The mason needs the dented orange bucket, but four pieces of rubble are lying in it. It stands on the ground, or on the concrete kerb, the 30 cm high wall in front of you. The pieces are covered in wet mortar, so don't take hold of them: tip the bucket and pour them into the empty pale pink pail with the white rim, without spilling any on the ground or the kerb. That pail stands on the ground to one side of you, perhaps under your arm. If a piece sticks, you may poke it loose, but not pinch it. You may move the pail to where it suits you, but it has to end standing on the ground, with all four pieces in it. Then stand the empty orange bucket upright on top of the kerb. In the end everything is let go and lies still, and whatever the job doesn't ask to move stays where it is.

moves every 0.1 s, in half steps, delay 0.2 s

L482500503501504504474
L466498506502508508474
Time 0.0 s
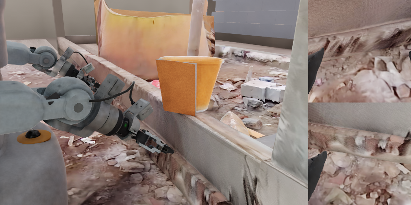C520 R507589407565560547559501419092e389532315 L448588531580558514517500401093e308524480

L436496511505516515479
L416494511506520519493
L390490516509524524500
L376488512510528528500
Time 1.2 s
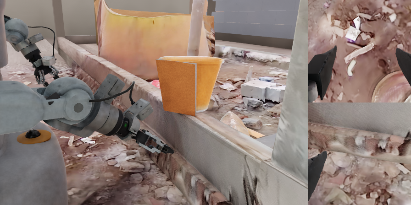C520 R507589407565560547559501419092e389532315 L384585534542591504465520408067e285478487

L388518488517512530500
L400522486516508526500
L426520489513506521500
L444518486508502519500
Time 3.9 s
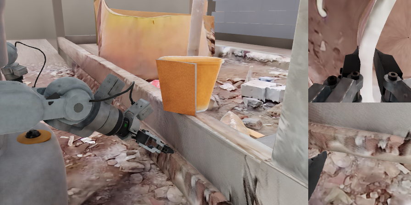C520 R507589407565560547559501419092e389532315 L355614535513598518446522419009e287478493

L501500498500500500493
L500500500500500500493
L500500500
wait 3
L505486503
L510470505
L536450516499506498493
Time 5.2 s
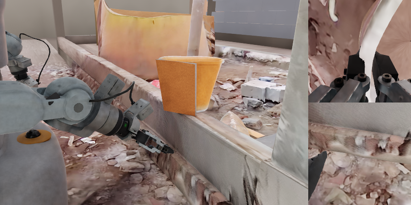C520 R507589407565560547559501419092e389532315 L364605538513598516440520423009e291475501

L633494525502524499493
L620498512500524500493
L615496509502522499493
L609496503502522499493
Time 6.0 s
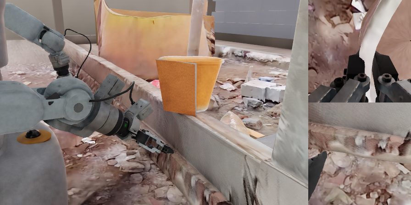C520 R507589407565560547559501419092e389532315 L411604541517598511418520446009e320486527

L630492480501522496493
L638492471499524496493
L638492473501526498493
L627496477501522498493
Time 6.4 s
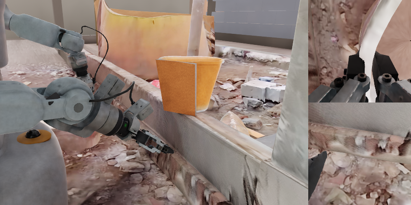C520 R507589407565560547559501419092e389532315 L435604535519598507410521461009e334504526

L611500479499520498493
L580516487500514500493
L558526493502510499493
L533534499
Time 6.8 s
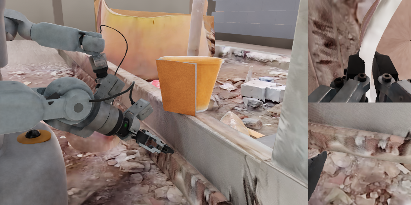C520 R507589407565560547559501419092e389532315 L457605530521598504406522474009e351515524

L521534502
L512524505
L507518504
L505516503
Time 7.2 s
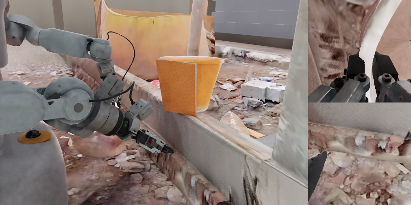C520 R507589407565560547559501419092e389532315 L461612529521598504405521476009e357519522

L505516503
L505516503
L505516503
L505516503
L505516503
L505516503
L505516503
L505516503
L505516503
L505516503
L505516503
L505516503
L505516503
L505516503
L502506501500500500540
L500498500500500500540
L496482499500500500540
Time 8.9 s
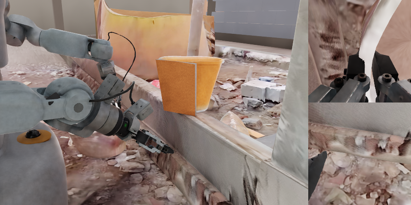C520 R507589407565560547559501419092e389532315 L461612529521598504405521476014e357519522

L498466501499500498523
L491438498499500498510
L488416495
L507388488501510489500
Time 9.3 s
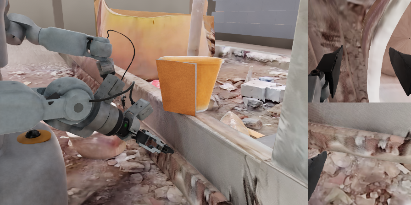C520 R507589407565560547559501419092e389532315 L460607529520598503405520476055e355516524

L524376476501516483500
L541370471504522478500
L555372467505526474500e490454528
L561370467505528475500e504458528
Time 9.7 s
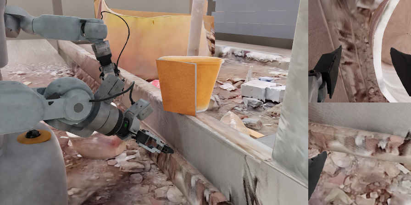C520 R507589407565560547559501419092e389532315 L462584525529596502406529485055e351509529

L560372470509528481500
L562376463508526485500
L563378460509526487500
L567384451508526493500e581476520
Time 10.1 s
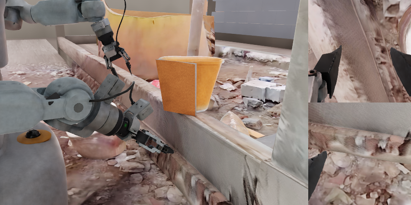C520 R507589407565560547559501419092e389532315 L474560519542591499409542504055e355503533

L568394446508524498500e599468518
L568406440507522504500
L565420437507520508500
L568432428504520513500e628398516
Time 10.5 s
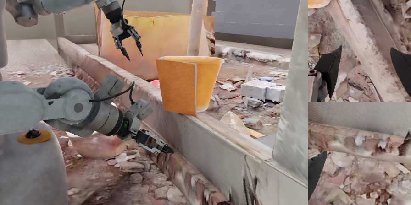C520 R507589407565560547559501419092e389532315 L486539508542591497412542522055e373496536

L566442428506518519500e627358514
L561456438506514521500
L555470440504510522500
L542484452502506520500e591404469
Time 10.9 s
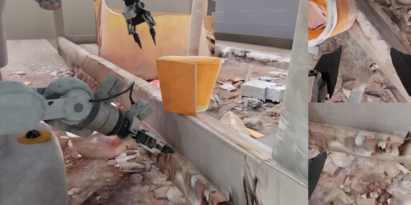C520 R507589407565560547559501419092e389532315 L499527491530595493411531535055e397479536

L535486464503504516500e569420467
L525492484503502510500
L516494489502502506500
L506498498e509474495
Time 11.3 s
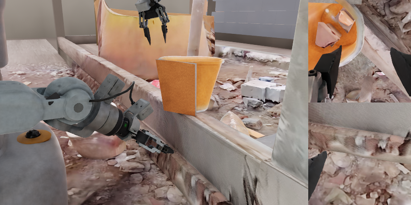C520 R507589407565560547559501419092e389532315 L506525481519598493410520539055e412464531

L504496499e502476499
L502496506
hold
hold
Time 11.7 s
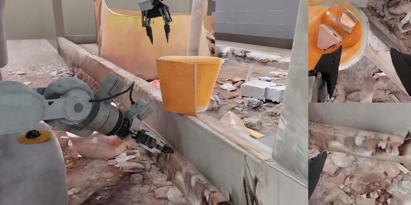C520 R507589407565560547559501419092e389532315 L507525481517598493410518540055e415461529

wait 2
L504516499
L507534496
L510560493
L514574490e512496490
L512582492e514492490
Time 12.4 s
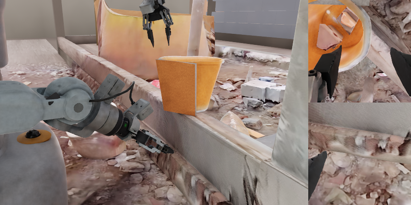C520 R507589407565560547559501419092e389532315 L509530481518598493410519539055e416462528

L511578501
L510566497
L505560494
L505540496e510498493
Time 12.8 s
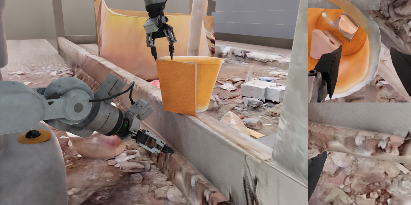C520 R507589407565560547559501419092e389532315 L511545479517598493410519539055e418463527

L502528499e508488493
L502510501500500500460
L502502499500500500460
L502500499500500500460
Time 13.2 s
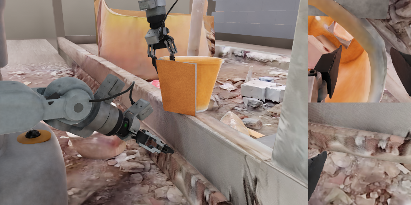C520 R507589407565560547559501419092e389532315 L512551479517598493410518539047e420464525

L500500500500500500472
L500500500500500500485
L507494496499500498492
L507494496499500498492
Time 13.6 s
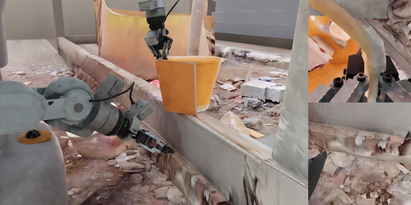C520 R507589407565560547559501419092e389532315 L511552479516599493410517539010e420464525

L507496496499500498492
L507494496
L507494496
L507494496
L507494496
L507494496
L507496496
L508496498
L506496498
L504496499
L504496499
L504496499
L504496499
L504496499
L502496499
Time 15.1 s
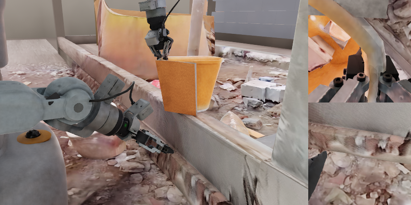C520 R507589407565560547559501419092e389532315 L511552479516598493410517539010e420464525

L502496499
L502496499
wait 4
L499488502
L497476503
L493458506501494502492
L488448508500492506492
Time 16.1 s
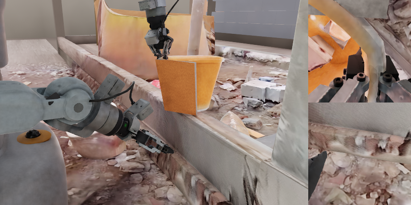C520 R507589407565560547559501419092e389532315 L511550479516599493410517540010e420462525

L469442515502484512492e496444501
L456442521503478518492e494432500
L442448528504472522492
L436458523503468524492
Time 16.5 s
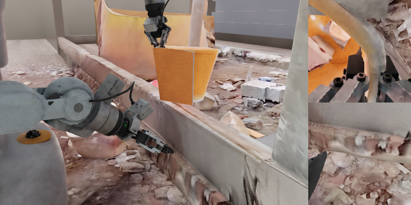C520 R507589407565560547559501419092e389532315 L505539481508600495405509530010e419455526

L434464516500466527492e493450496
L438468508498466528492e496446493
L444474508499464525492
L447480505497464524492
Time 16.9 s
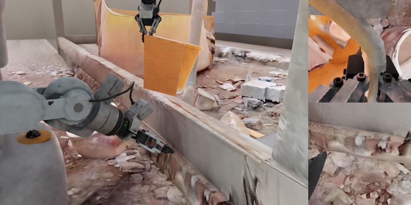C520 R507589407565560547559501419092e389532315 L492530483491599494401491507010e417445525

L448486499495464525492e495442485
L451488498495464525492e497444482
L463494501494466523492
L467496501494468521492
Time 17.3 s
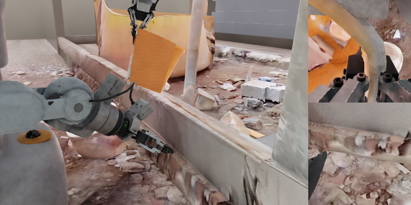C520 R507589407565560547559501419092e389532315 L482527481477596486405475483010e416436523

L473500500493474517492
L477500501494478514492
L484500501495482510492e498480492
L486500502496486507492e497476490
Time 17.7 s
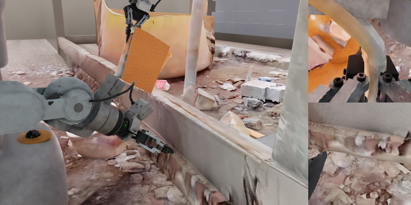C520 R507589407565560547559501419092e389532315 L478526480470593476413464467010e416432522

L489500503498492507492
L489502503498494507492
L492502500497496505492
L494502500e503486491
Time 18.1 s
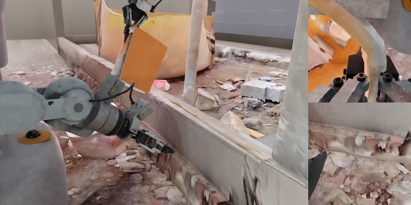C520 R507589407565560547559501419092e389532315 L476526481470591473416461462010e415429521

L492504500e503486491
L493502504
L495500504
L494500502
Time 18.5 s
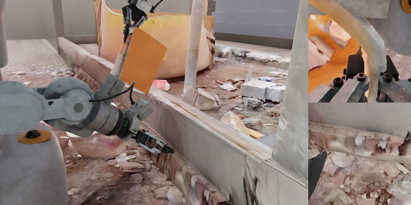C520 R507589407565560547559501419092e389532315 L476526481469591472416460462010e416428520

L494500502
L494502502
L494502502
L496500501
L496500499
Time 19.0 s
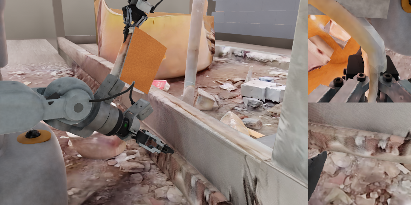C520 R507589407565560547559501419092e389532315 L476526481469591472417460462010e416428520

L496500499
L496502499
L496502499
L496500499
L494502500499494504492
L491502498495490506492
L487502498493480511492
L483504499489474514492e495490497
L481508499486468515492e494490500
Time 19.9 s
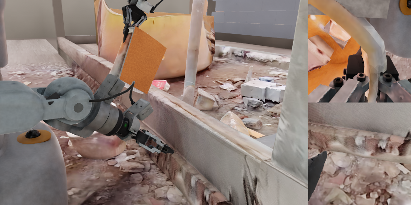C520 R507589407565560547559501419092e389532315 L475526480469589468421457457010e415428521

L483508505486464515492
L487508512484460515492
L489512512480458516492
L490512516479460515492
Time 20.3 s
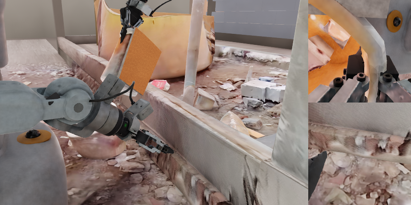C520 R507589407565560547559501419092e389532315 L473527481471582451437445445010e412428523

L492512523481460512492
L496510528480458510492e475500516
L496508528479458508492e472502519
L498508534481460506492
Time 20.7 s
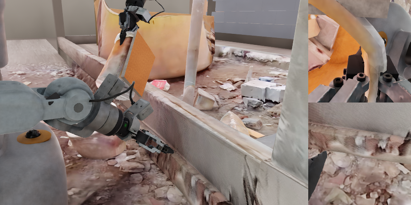C520 R507589407565560547559501419092e389532315 L472529484482572433459433439010e407430527

L496506537478460504492
L496506535476458505492
L494506537478458502492e457512523
L494506542480460502492e454508522
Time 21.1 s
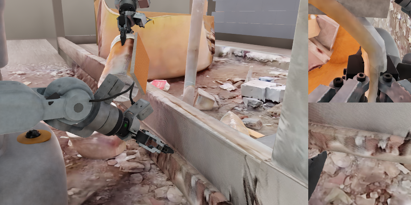C520 R507589407565560547559501419092e389532315 L472531492502562422478424439010e399432532

L495500545479460500492
L496498549478458496492
L495496547478458496492e443508519
L491496548480458496492e447500512
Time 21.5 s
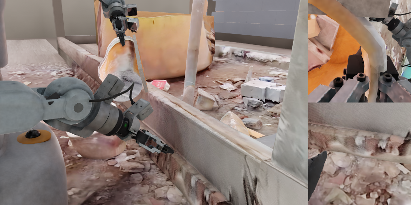C520 R507589407565560547559501419092e389532315 L471532503525553419494417444010e388434537

L490494549484458494492
L488492552483458493492
L489490547483458491492e432508510
L490488543484458488492e435504505
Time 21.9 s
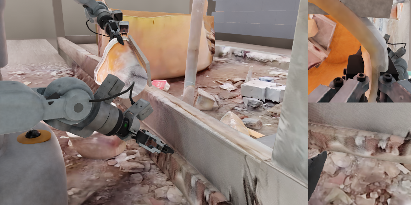C520 R507589407565560547559501419092e389532315 L469533514551544426506412453010e374436540

L485490542486460489492
L484490536487462491492
L487486533489464491492
L490482530491464490492
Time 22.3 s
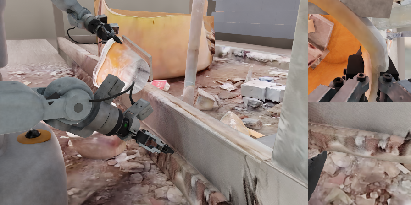C520 R507589407565560547559501419092e389532315 L466533524573535441513409462010e358439541

L489482526491464490492
L480484525490468486492e408544486
L475486520488472481492e449520490
L463490522486476475492
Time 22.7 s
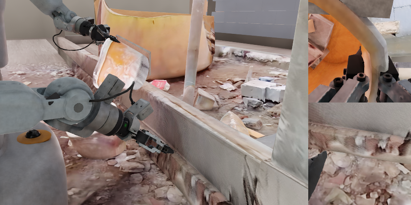C520 R507589407565560547559501419092e389532315 L463532531587529460517407469010e345442540

L452492523488480472492
L439508520488482472492
L429518521487480470492
L427514520488478466492
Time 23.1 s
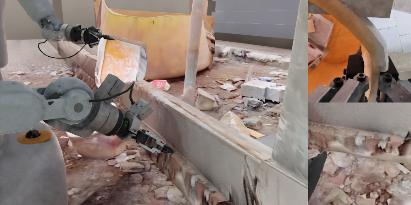C520 R507589407565560547559501419092e389532315 L454532536596509473503403478010e339448538

L431508521491478463492
L431504521492476461492
L431502521492474459492
L436498509496478459492
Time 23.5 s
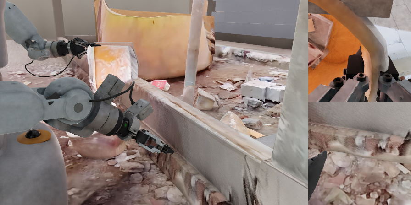C520 R507589407565560547559501419092e389532315 L439538539598487487485403483010e317475527

L434508497495480464492e456624394
L433518493498480465492e466630381
L432514495497478463492
L445508498500482466492
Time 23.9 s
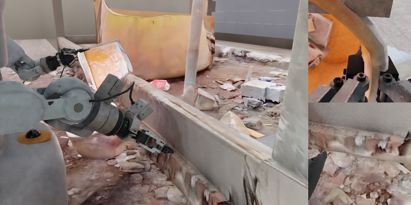C520 R507589407565560547559501419092e389532315 L427543538593464501465408481010e307500508

L453510489502486470492e517584416
L465510487500490479492e513572419
L470502497499490484492
L461474501502496487492
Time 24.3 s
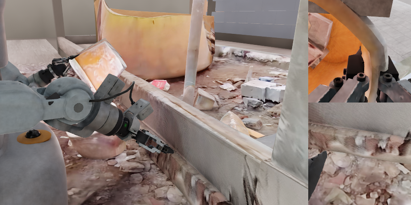C520 R507589407565560547559501419092e389532315 L418547536585449511452415477010e307516492

L448454493502500491492e471492459
L503482497500500494492e506524458
L570516504500500494492
L544506501500500494492
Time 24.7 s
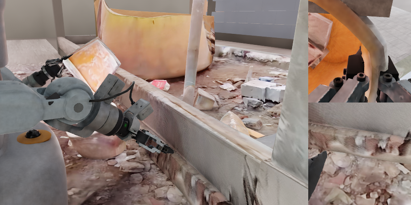C520 R507589407565560547559501419092e389532315 L413546537583446512450417475010e307521484

L474480497498500494492e492504473
L458478494e481494470
L482480495500500494492
L496478495502502493492
